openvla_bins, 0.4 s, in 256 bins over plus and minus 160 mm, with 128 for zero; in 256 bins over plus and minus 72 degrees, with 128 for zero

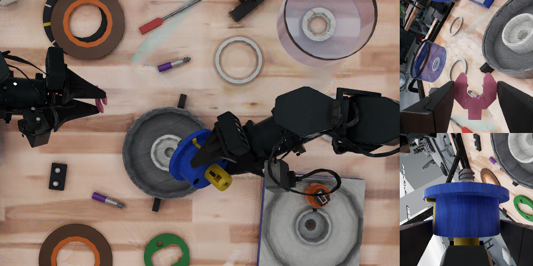R 14 51 662, -85 43 31, 45 27 85, 74. L -170 -52 699, 89 4 46, -41 53 74, 37. Camera 856, 0 0 -100

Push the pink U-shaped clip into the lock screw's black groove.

132 131 124 142 117 116 103 147 149 87 188 165 166 0
